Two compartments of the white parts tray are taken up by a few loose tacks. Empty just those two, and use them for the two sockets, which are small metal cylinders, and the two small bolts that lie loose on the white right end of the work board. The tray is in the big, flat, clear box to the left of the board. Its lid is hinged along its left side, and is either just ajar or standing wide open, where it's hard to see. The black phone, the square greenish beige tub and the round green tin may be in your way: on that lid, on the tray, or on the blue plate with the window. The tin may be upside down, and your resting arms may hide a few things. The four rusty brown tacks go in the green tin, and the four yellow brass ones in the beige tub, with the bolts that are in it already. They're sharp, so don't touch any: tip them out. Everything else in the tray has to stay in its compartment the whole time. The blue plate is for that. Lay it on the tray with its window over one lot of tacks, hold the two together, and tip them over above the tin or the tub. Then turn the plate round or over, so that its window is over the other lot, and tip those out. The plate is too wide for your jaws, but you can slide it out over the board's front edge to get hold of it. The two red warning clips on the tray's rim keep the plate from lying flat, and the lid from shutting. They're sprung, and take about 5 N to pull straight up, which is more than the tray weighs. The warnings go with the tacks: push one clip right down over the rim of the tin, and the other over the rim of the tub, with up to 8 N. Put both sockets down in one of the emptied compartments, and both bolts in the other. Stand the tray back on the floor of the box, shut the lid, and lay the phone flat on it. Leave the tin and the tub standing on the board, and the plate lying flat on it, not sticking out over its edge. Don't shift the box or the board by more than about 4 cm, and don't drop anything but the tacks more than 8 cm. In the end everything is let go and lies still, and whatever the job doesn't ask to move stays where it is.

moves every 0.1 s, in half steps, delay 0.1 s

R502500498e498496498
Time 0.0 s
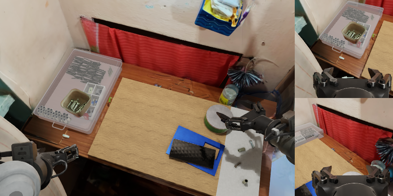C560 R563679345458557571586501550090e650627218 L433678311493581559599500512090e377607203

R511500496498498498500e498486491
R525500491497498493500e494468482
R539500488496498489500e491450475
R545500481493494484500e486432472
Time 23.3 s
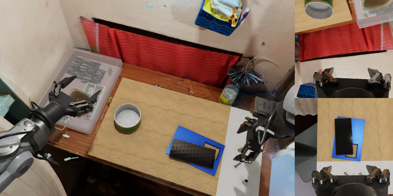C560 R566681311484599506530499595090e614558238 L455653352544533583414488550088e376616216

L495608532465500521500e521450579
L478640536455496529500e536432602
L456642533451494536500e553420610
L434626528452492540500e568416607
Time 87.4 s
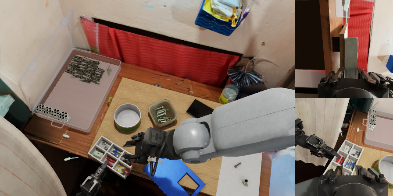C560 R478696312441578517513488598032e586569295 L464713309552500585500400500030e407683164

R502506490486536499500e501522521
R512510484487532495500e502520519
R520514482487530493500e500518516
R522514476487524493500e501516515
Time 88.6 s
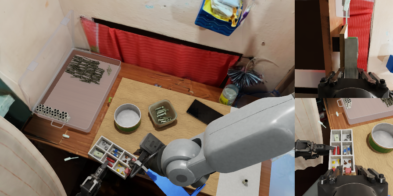C560 R485701308458587527553500585032e586577302 L464713309552500585500400500030e407683164

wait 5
R502516498e492506508
R502544498e476522523
R505554495e471526528
R506536493e482516516
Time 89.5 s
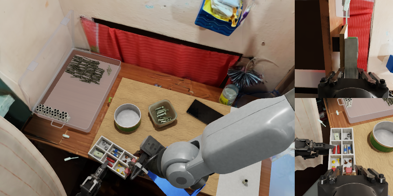C560 R485705307457586527553500585032e584579304 L464713309552500585500400500030e407683164

R502512498
R501502504
R501500504
R501500504
R501500504
R501500504
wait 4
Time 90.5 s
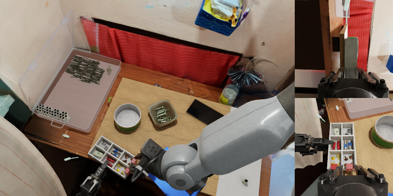C560 R485708307458587527553500585032e582580306 L464713309552500585500400500030e407683164

hold
R498500500500500500468
R498500500500500500468
R500500500500500500479
R500500500500500500485
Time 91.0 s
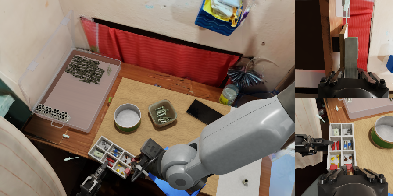C560 R485708307458587527553500585016e582580305 L464713309552500585500400500030e407683164

R498500498500500500485
R498500498500500500485
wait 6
R500470500
R500440500
R495420503
R497418503
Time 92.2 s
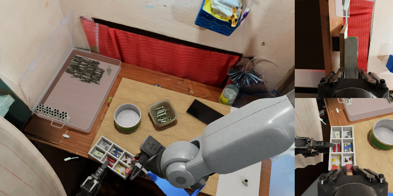C560 R486702307459587526553500585016e585577302 L464713309552500585500400500030e408683164

R497448503
R497478505
hold
hold
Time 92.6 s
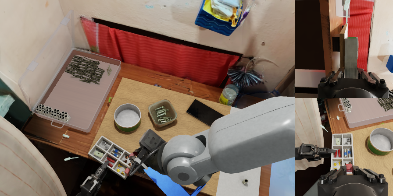C560 R485693307458587527553500585016e590574298 L464713309552500585500400500030e408683164

hold
R498500520498504500490e503506505
R493502570500514500490e503526521
R492506629502528502490e504546538
R503514661500536502490e507560543
R517522651498534500490e508558539
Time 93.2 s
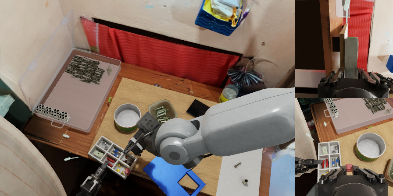C560 R484694324462586532564499577016e590579302 L464713309552500585500400500030e408683164

R518520604498524500490e506542526
R510512545500510500490e503520513
R504504511
hold
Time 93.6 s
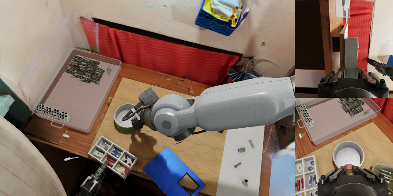C560 R487696341466587537573500568016e591586306 L464713309552500585500400500030e408683164

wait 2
R500510500e497504503
R500524500e492510508
R502530498e492512510
R503520497e494506507
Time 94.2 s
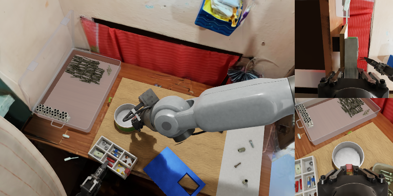C560 R487699342466586537573500568016e591587307 L464713309552500585500400500030e408683164

R501508496
hold
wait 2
R498508498
R498512498498500500490
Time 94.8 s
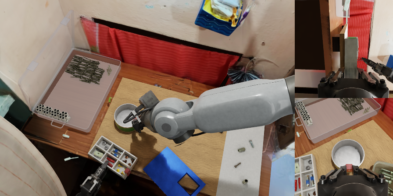C560 R487700342466587537573500568016e590588308 L464713309552500585500400500030e408683164

R501510496
R500508500
R500510500
R502512500
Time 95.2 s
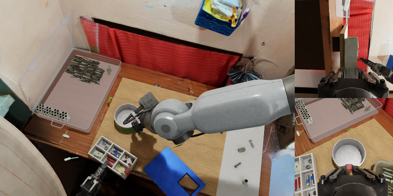C560 R487702341466587536573500568016e590588308 L464713309552500585500400500030e408683164

R502512500e502516509
R502512500e504518509
R500508500
R500508500
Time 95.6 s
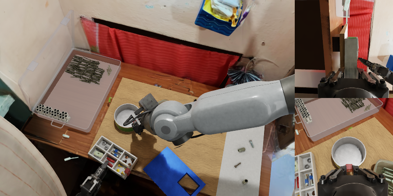C560 R487704341466587537573500568016e590590309 L464713309552500585500400500030e408683164

R502510498
R500500500
R500500500500500500490
hold
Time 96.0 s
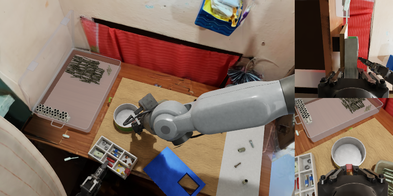C560 R486704342466587537573500568016e590591310 L464713309552500585500400500030e408683164

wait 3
R500500500500500500516
R500498500500500500516
R500466500500500500514
R500434500500500500505
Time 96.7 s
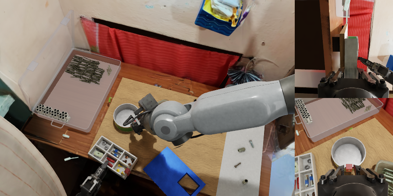C560 R486703341466587536573500568028e590590309 L464713309552500585500400500030e408683164

R494408507
R496406507
R496440509
R496472509
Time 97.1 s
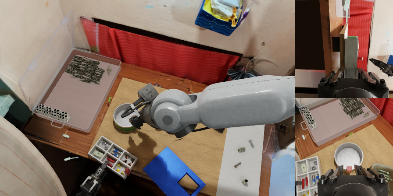C560 R486689341466587536573500568030e594585305 L464713309552500585500400500030e408683164

R499494504
R499494504
R500496502
R500496502
R499494504
R499494504
R500496502
R500496502
R499494504
R499494504
R500496502
R500496502
R499496504
R499494504
R500496502
R500496502
R499496504
R499496504
R500496502
R500494502
R499496504
R499496504
R500496502
R492506480500496500500e495500503
R475528419502486498500e477502511
R463554346500472498500e456506521
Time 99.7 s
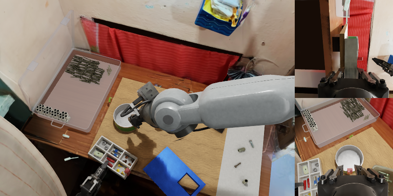C560 R485689338465586537572500569030e593584304 L464713309552500585500400500030e408683164

R466566296497462497500e445510525
R484556304497464497500e446510523
R497536360498474500500e460508516
R502516437498488500500e482504508
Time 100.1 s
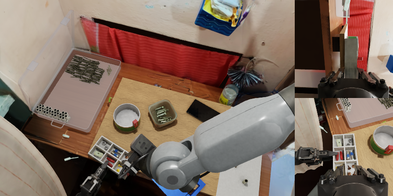C560 R480699304458587528556500583030e585585308 L464713309552500585500400500030e408683164

R502504484
hold
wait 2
R498514502e488506508
R498544502e471522518
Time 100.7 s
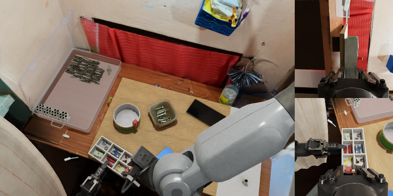C560 R480701299458587526553500585031e583586309 L464713309552500585500400500030e408683164

R502554498e468528524
R505536495e480518514
R502512500
R499500504
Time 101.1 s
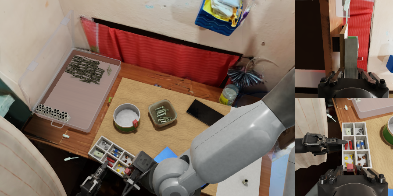C560 R480708298458587526553501585031e579590312 L464713309552500585500400500030e408683164

R501500504
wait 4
R500500502500500500470
R500500502500500500470
R500500502500500500480
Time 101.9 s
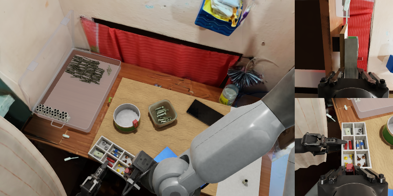C560 R480708299458587526553500585018e579590312 L464713309552500585500400500030e408683164

R500500502500500500486
R500500502500500500485
R500500500500500500485
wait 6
R500470500
R500440500
R495420503 L498506502
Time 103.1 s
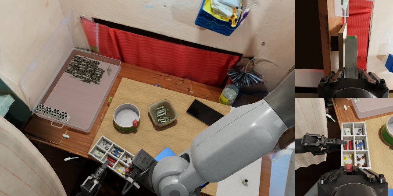C560 R481705299459588525553500585015e581588311 L465712309552500585500400500030e408683164

R493418503
R493446503
R493476503e509502498
R498496498e501510506
